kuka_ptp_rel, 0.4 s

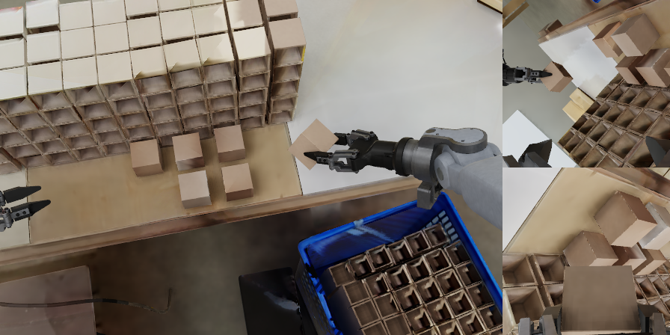R joints -118 -55 31 86 -42 -15 44, 588 -221 168, 47 72 -51, -62 68 40, 60. L joints -29 -18 77 -70 85 -31 -68, 541 278 269, 28 -91 -30, 60 41 -68, 85. Camera 193 -21 1136, 36 -6 -93, -18 -98 0

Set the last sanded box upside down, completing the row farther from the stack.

R: PTP_REL {A1 -1.30, A2 -4.56, A3 2.44, A4 0.06, A5 -1.85, A6 -2.09, A7 -1.17}
R: GRIP(44.3)
L: PTP_REL {A1 -0.33, A2 0.48, A3 0.16, A4 1.16, A5 1.13, A6 -0.28, A7 -1.95}
L: GRIP(85.6)
